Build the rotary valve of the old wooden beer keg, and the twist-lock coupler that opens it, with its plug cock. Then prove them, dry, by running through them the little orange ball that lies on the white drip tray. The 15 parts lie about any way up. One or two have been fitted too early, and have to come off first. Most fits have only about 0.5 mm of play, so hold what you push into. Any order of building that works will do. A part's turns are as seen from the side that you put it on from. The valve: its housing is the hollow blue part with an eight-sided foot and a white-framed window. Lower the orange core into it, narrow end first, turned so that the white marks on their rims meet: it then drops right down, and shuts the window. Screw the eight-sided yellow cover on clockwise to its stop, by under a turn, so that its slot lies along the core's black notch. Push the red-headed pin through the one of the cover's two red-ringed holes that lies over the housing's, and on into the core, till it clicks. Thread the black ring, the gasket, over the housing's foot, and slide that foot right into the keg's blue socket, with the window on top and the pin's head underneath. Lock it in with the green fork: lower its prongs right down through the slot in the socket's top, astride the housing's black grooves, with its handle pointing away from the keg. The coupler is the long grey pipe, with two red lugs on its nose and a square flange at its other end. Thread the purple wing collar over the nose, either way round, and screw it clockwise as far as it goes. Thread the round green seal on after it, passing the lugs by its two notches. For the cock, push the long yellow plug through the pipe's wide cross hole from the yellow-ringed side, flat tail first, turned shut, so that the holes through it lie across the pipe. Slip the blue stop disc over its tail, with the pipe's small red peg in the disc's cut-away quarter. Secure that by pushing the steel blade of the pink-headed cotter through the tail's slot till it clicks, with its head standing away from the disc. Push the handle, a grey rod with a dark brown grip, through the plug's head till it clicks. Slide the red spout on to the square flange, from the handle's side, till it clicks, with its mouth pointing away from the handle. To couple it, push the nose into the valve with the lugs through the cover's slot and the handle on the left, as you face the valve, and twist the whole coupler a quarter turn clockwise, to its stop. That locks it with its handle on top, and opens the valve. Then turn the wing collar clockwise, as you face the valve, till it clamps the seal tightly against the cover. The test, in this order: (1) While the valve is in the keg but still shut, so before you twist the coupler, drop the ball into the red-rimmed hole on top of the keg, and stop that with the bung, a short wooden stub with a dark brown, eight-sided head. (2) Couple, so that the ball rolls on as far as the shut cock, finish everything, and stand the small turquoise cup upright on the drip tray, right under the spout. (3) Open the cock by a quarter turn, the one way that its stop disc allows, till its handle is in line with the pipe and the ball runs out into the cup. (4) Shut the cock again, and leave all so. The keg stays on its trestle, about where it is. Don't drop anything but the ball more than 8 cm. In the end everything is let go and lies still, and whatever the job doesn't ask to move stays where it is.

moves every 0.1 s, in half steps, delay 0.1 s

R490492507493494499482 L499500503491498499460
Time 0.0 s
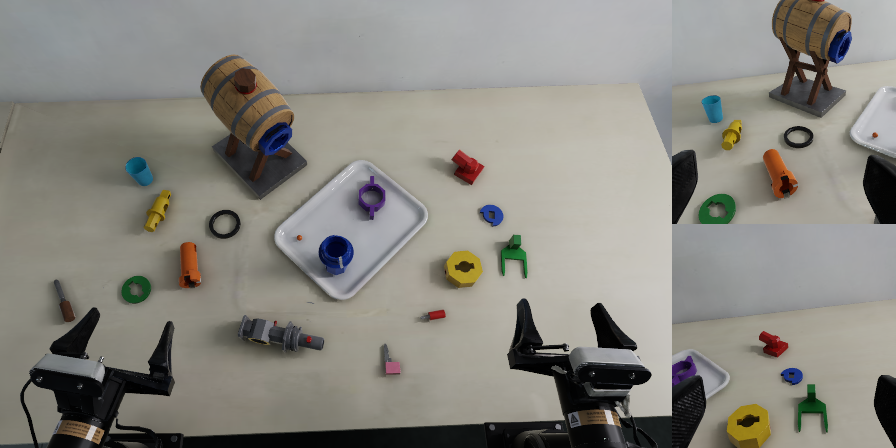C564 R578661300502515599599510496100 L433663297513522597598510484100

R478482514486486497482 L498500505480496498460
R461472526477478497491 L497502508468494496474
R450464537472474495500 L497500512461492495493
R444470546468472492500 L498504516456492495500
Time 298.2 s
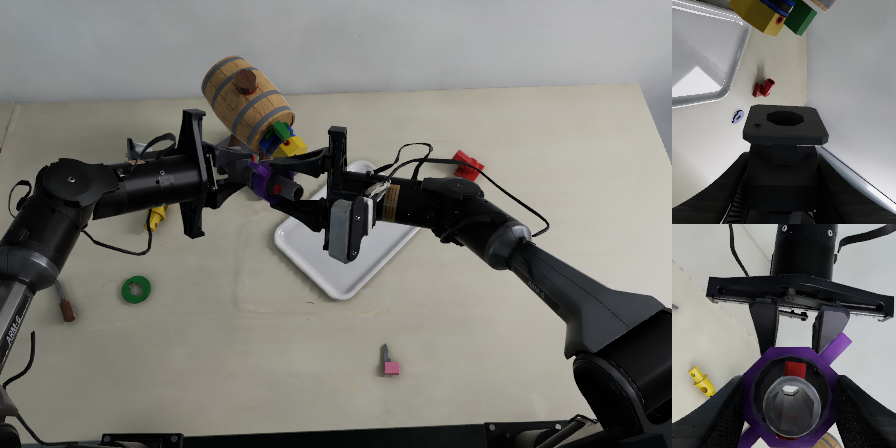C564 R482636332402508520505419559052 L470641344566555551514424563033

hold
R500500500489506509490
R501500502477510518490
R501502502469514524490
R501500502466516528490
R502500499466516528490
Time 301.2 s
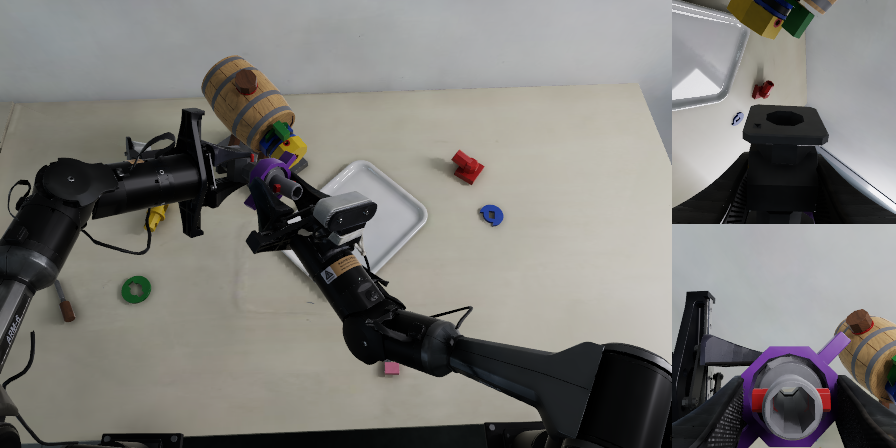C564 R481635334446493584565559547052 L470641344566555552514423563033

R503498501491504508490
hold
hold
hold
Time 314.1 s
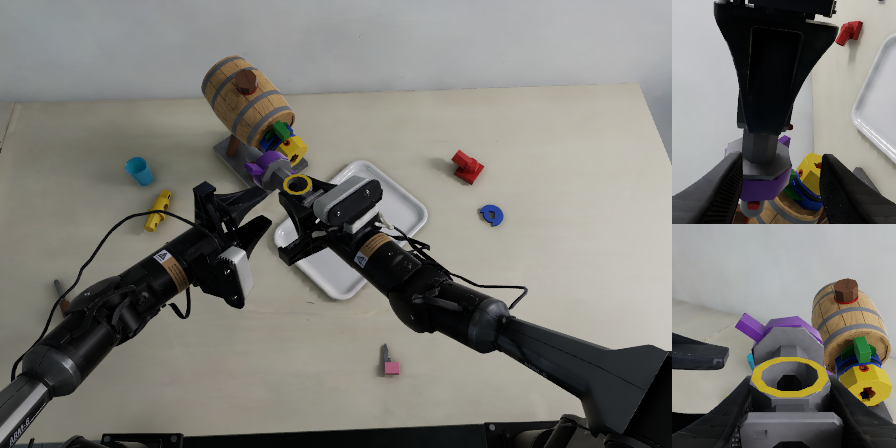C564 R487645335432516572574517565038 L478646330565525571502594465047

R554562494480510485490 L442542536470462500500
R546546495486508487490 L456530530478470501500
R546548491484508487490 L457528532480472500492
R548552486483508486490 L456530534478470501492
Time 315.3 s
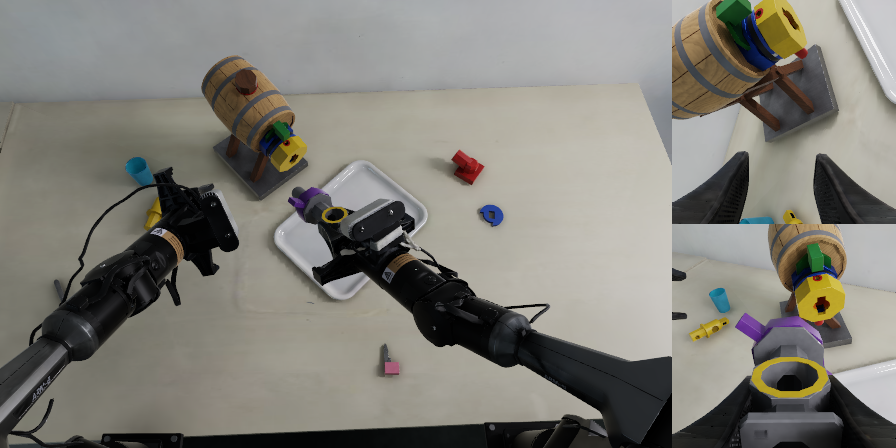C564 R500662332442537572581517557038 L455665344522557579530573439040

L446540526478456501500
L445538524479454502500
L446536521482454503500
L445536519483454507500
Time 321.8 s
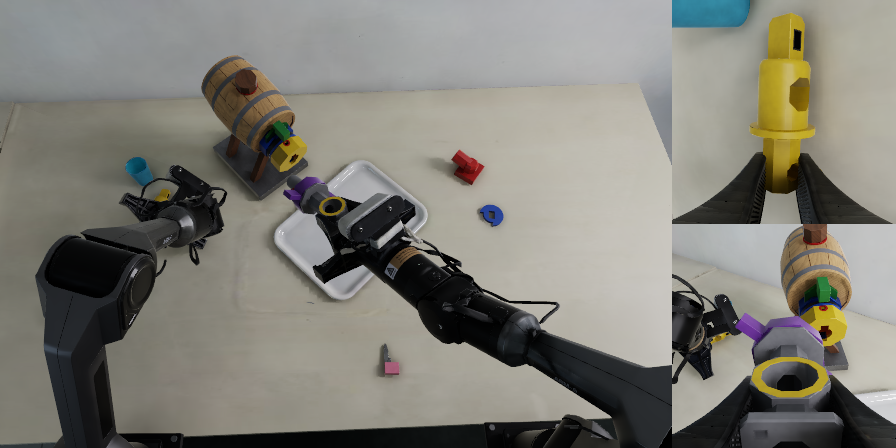C564 R499654333438530572577504564038 L414708355436571531567570476019

R489420505548484486490
R490420502548486486490
R491420499548486486490
R493420499548488486490
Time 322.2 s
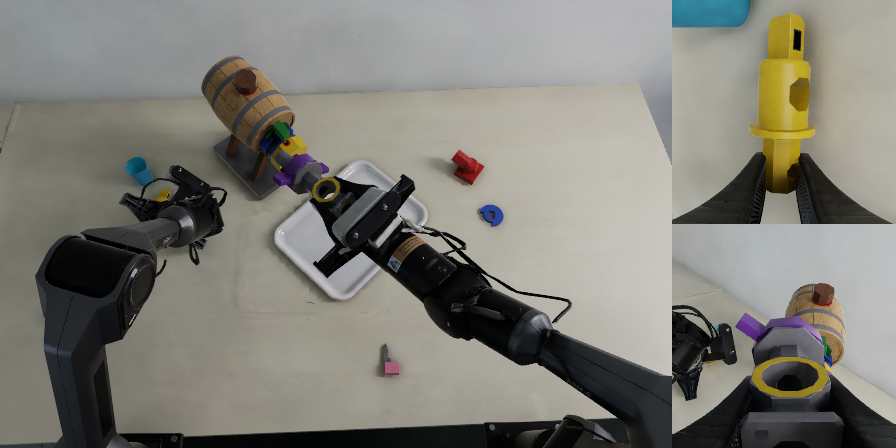C564 R498644334434519572571485569038 L414708355436571531567570476019

R494422496548488486490
R493422494550488485490
R494424492550490485490
R494424492550490485490
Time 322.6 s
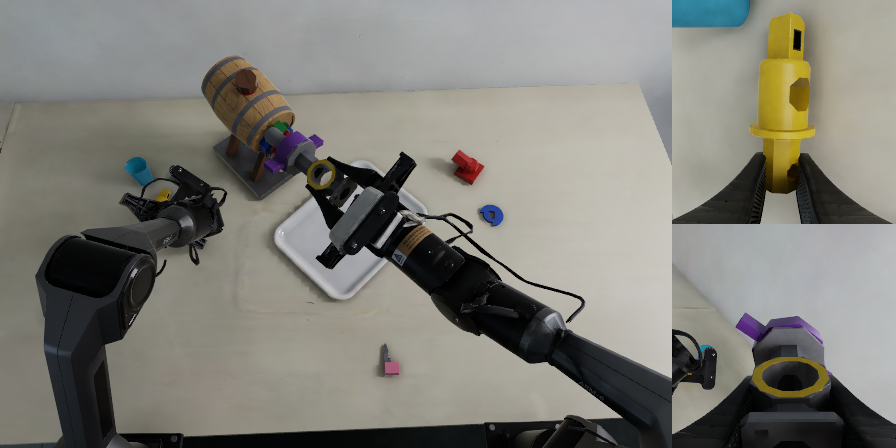C564 R497631334429505570562458566038 L414708355436571531567570476019

R496426491548492486490
R495428489548492486490
R494430487548492486490
R494432487547494484490
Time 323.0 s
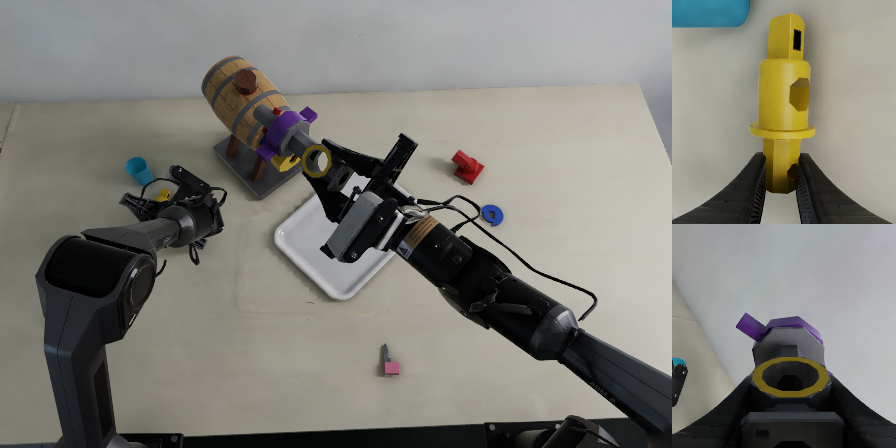C564 R496620333425495566554437556038 L414708355436571531567570476019

R494434485547494484490
R495436485547494484490
R495440485546494485490 L497482499
R495444485546496485490 L497464499
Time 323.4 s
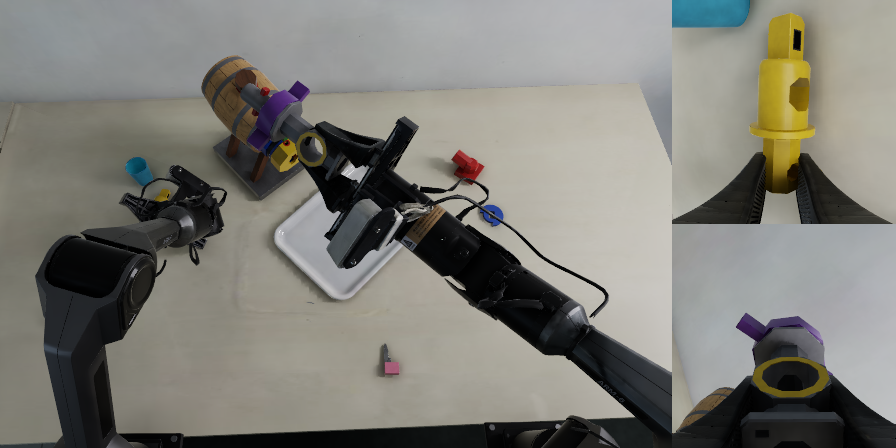C564 R495611331422486561545420539038 L414708355437571531567570476019

R494448485542496486490 L511438500507504495490
R494452485540496487490 L520416500515506494490
R495466489529498492490 L513428501514506496490
R496470491527498493490 L526434500516510491490
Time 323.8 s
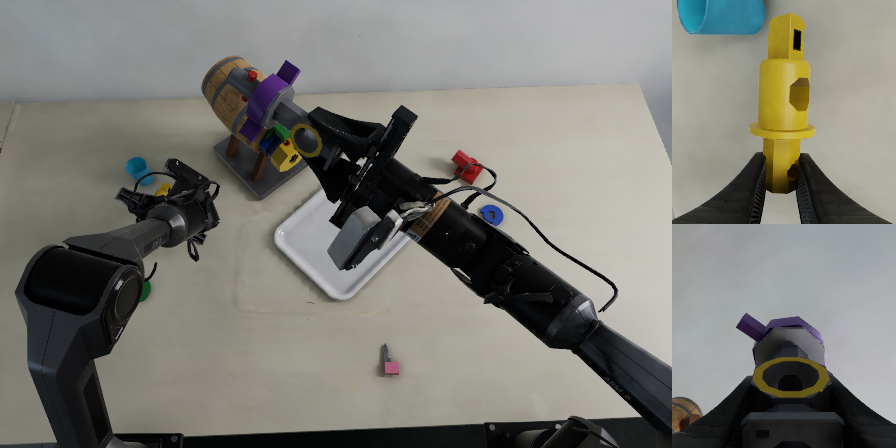C564 R494603330419480555536409520038 L416701355441573534570567476019

R496470491527498493490 L540434498520514485490
R497474493521498493490 L536444498518512486490
R494476492523498492490 L541438500523514482490
R494476492525498492490 L546434495525516478490
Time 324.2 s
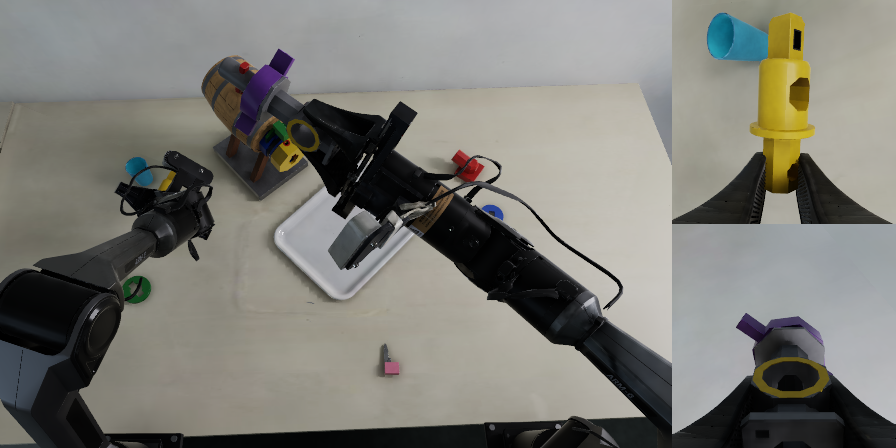C564 R494599329418477552532405508038 L423692355451575545574563477019

R495482493519498494490 L535448496519510483490
R495484493519498494490 L540444498523512482490
R494484496519498494490 L546440495525514476490
R494482496523500492490 L556430493527518471490
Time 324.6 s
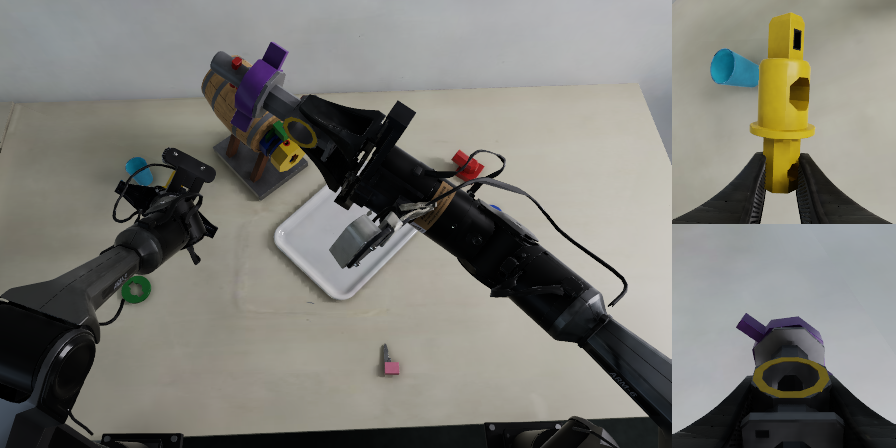C564 R493595327416474548527404497038 L430684354464574556580556477019

R491484495522500490490 L561424495530520469490
R490488498522500490490 L562424493530520468490
R490490498520498491490 L561426489528520468490
R491492499520498491490 L561424489528522468490
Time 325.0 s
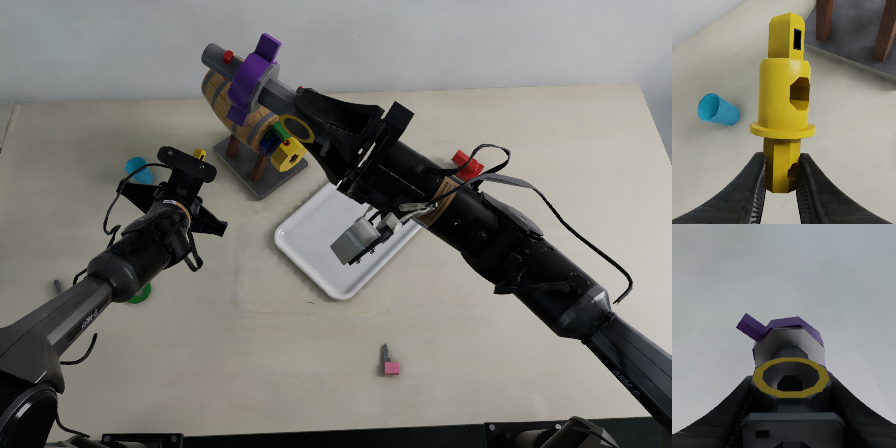C564 R493591326415472544523404484038 L440673352484570570586545475019

R489492500519498489490 L562424486528522468490
R492498501512500493490 L542444491519514479490
R492500501512500493490 L541444489518514477490
R492500501513500494490 L543438484519516474490
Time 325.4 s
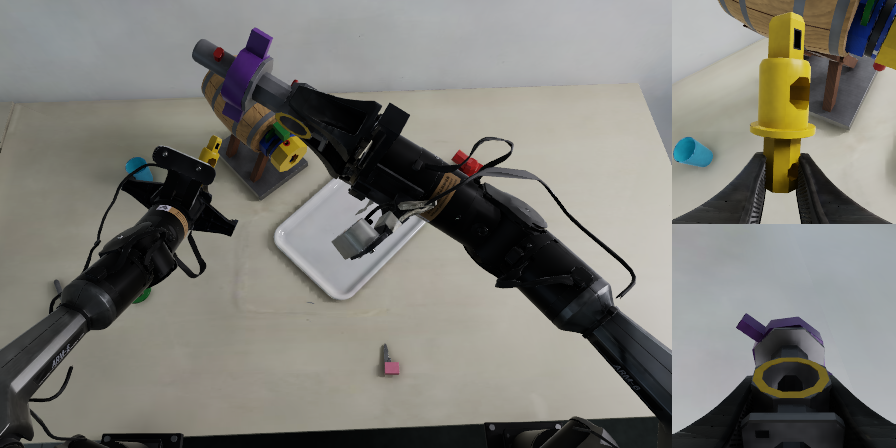C564 R492589325413472541518405473038 L449663351503561579589534470019

R492500501511500495490 L536448487515512480490
R490498502511500495490 L537442484518514481490
R490498502513498494490 L541436480521518478490
R491500504510498493490 L536446482518516481490
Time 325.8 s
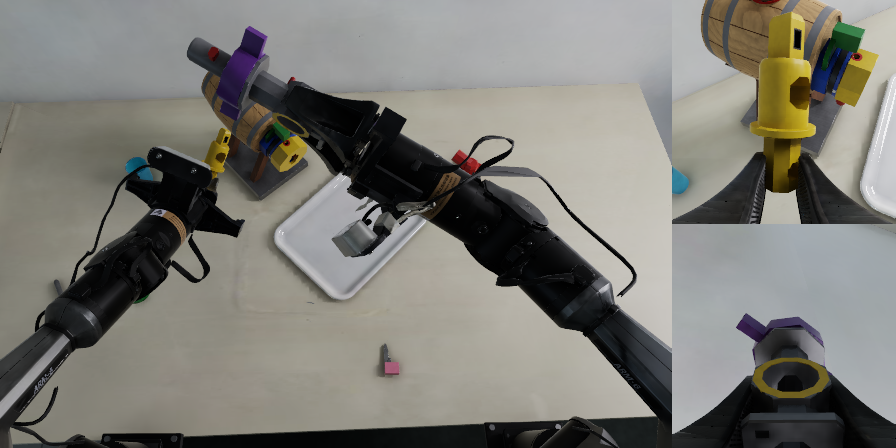C564 R492587325413471539515407466038 L455655348517552583590525466019

R493500503510498493490 L539438479517518479490
R491500504512500493490 L541432474518518477490
R491502504509500496490 L534442477515516480490
R491502504511500495490 L536438473515518480490
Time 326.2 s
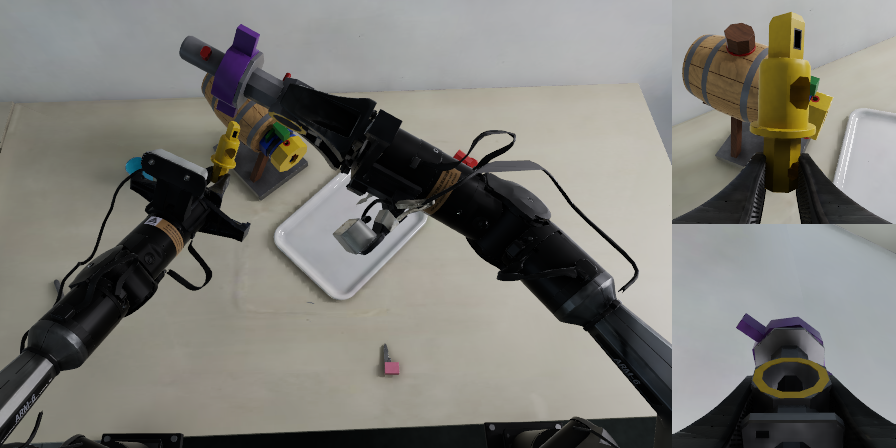C564 R491585324411472537512409459038 L461648345529542586590519460019

R491502504512500493490 L540432467517522479490
R493502503510500493490 L532440469516518482490
R493502503512500493490 L532438464518520481490
R491500504513500494490 L533434460518520481490
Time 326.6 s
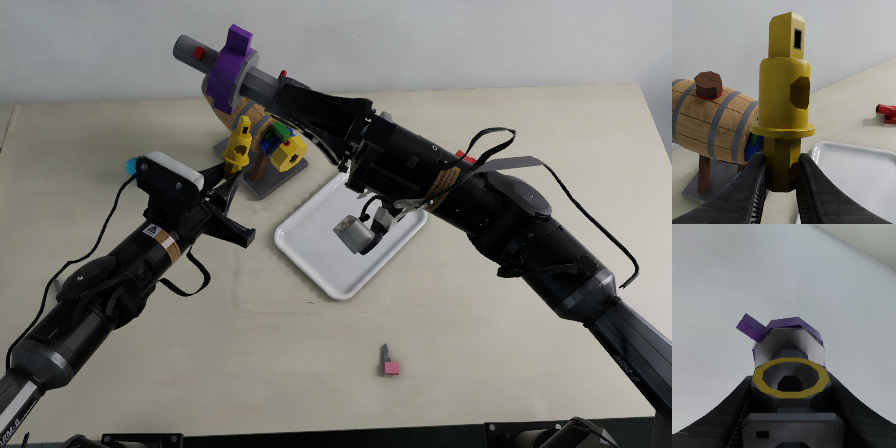C564 R490584323410472534509413451038 L468637340545529585586511451019

R491502504511500495490 L528440464516518482490
R491502504512500493490 L528438459516518482490
R491502504514500492490 L530436452517520479490
R491502504512500493490 L523442457514518481490
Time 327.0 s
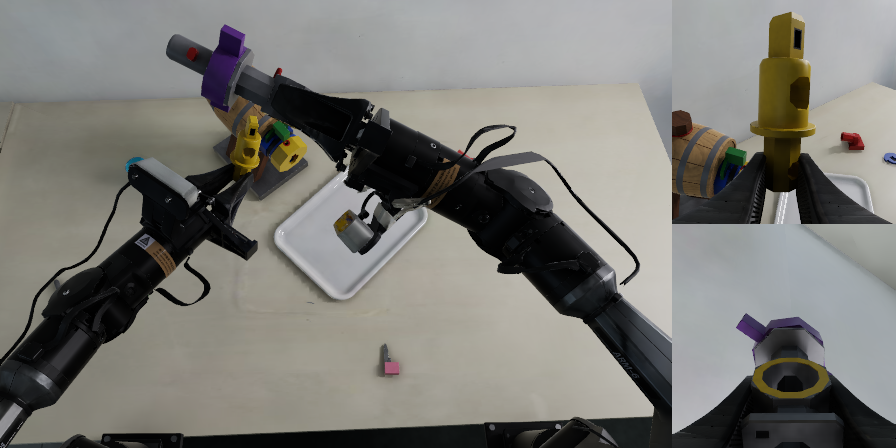C564 R490583323409472532506417444038 L474628333556516581581508442019

R491502504514500492490 L522442456514518483490
R489502505518500490490 L521444454514518483490
R488502503519500489490 L519450453513516486490
R488502503521500489490 L516454456513516486490
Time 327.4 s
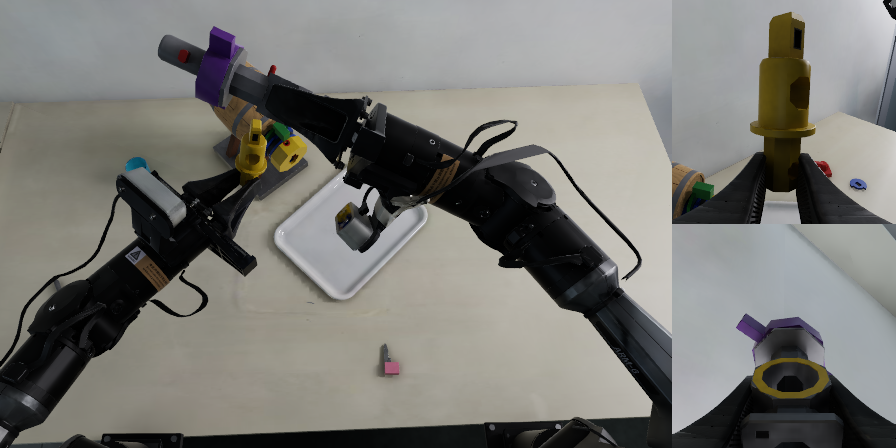C564 R489581322408473529502424435038 L478620326566504575575505434019

R488502503523500488490 L513458460512514486490
R488500503523500488490 L513460460510514489490
R488502503525502487490 L512462458510514489490
R489502505525502487490 L511462456510514489490
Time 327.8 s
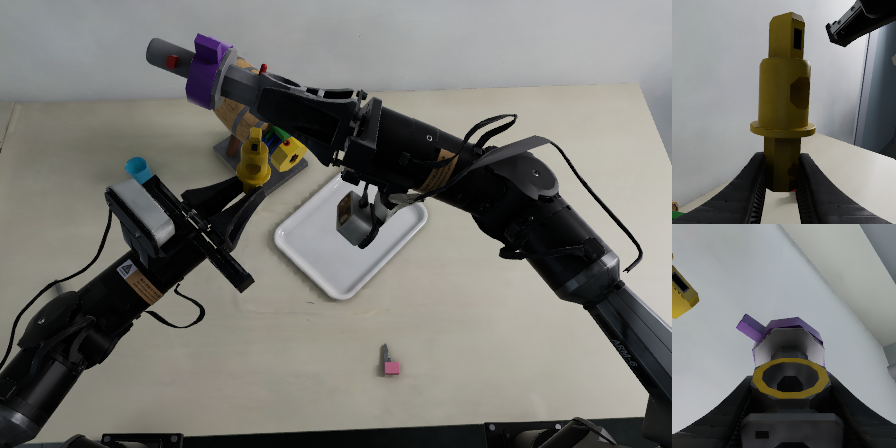C564 R488579321406475525497434425038 L480613320572494569570504428019

R487504506527502486490 L508474468506510493490
R487504506527502486490 L504484483503504497490
R487506506529502485490 L501492493
R487506506529502485490 L500496496
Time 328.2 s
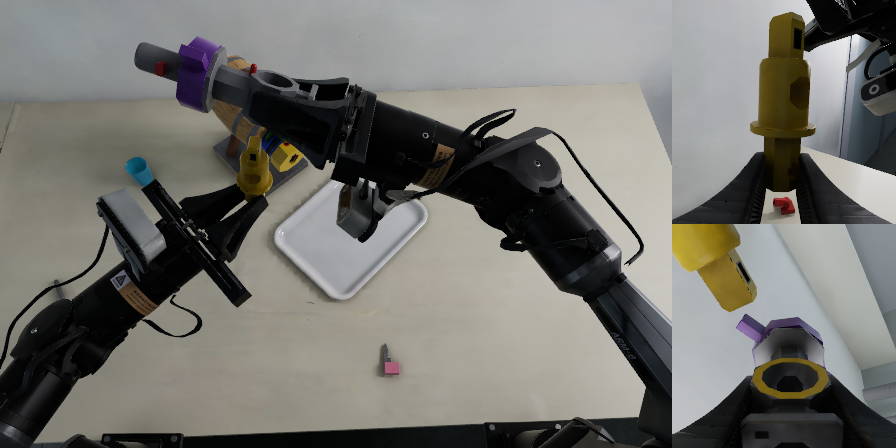C564 R486578320405479521493448415038 L481610316575489565566504425019

R488506507530502485490 L498496496
R488506507532502484490 L497496499
R488506507534502483490
R489508509534502483490
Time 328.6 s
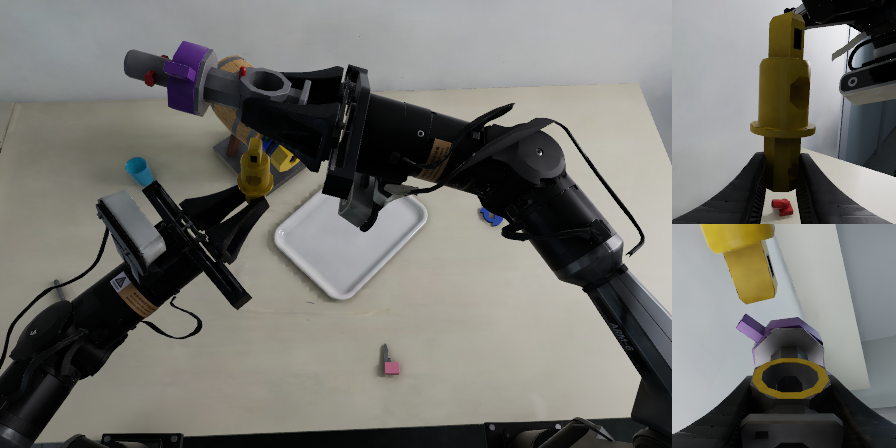C564 R485577319403483517489467406038 L482609315575489565566505425019

R487518510530502485490
R487528510527504486490
R490534511516502491490
R490534511505502496490
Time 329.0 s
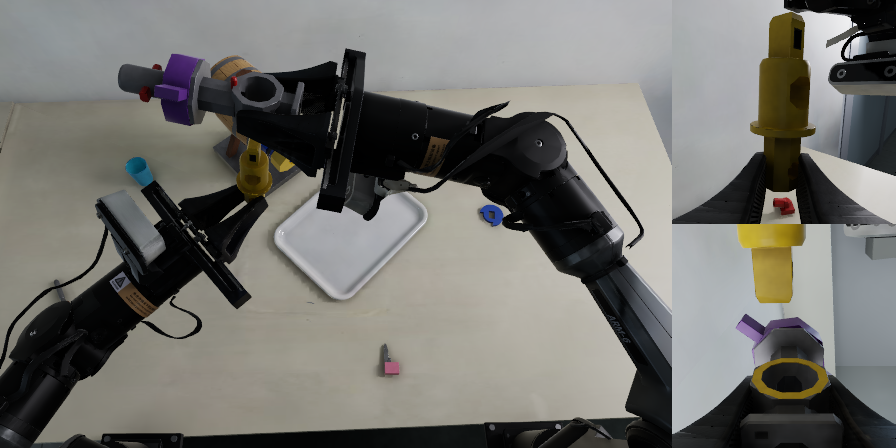C564 R484577318402488515487485402038 L481610315575489565566504425019

R489536509
R489532509
R491526508
R492524506
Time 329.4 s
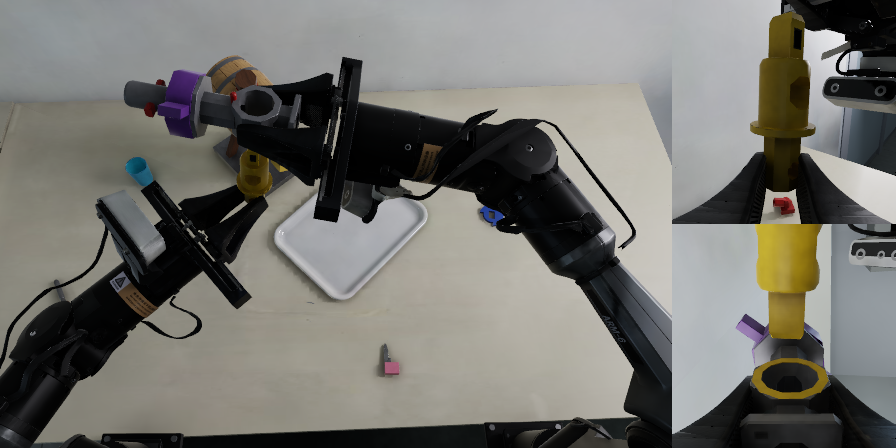C564 R483582318402490514487490401038 L481610315575489565566504425020

R493520505
R493514505
R496508506
R498504505
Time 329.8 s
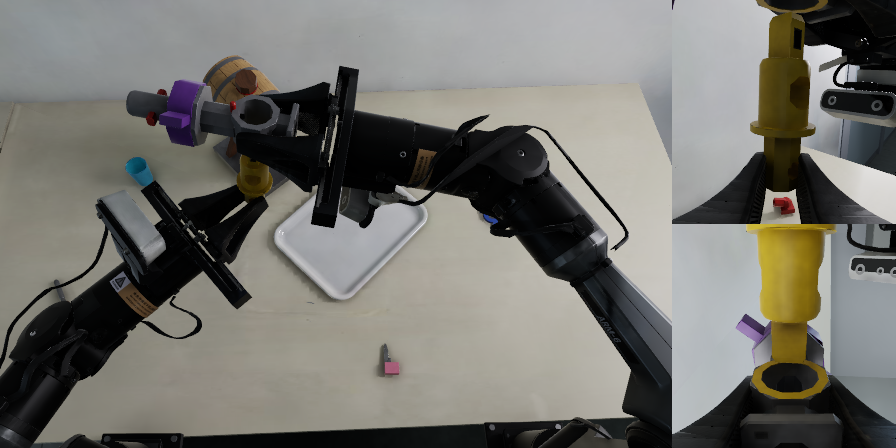C564 R483585318401491514487489401038 L481610315575489565566504425020

R496504506
R496504506
R498502505
R498504505
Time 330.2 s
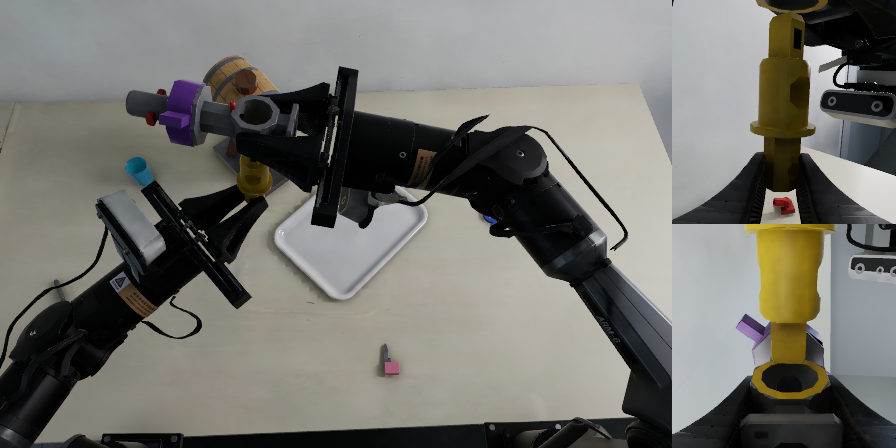C564 R482585318402490514487489401038 L481610315575489565566504425020

R498504505
R498502505
R499502503
hold
